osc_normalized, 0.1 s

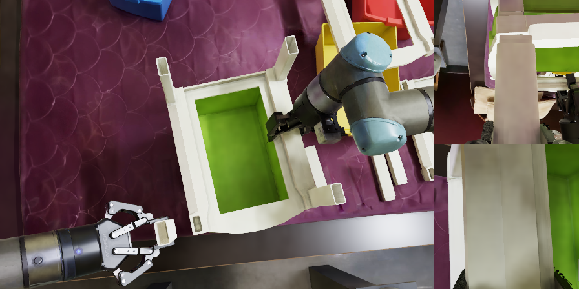R 472 -98 375, -22 35 -91, -4 93 36, 67. L 285 171 568, 10 -86 -50, 99 12 0, 39. Camera 299 76 1229, 19 -2 -98, -10 -99 0

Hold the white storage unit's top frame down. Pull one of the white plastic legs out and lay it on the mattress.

[0.000, 0.000, 0.000, 0.000, 0.000, 0.000, 0.09, -0.003, 0.005, 0.003, 0.000, 0.000, 0.000, 0.45]
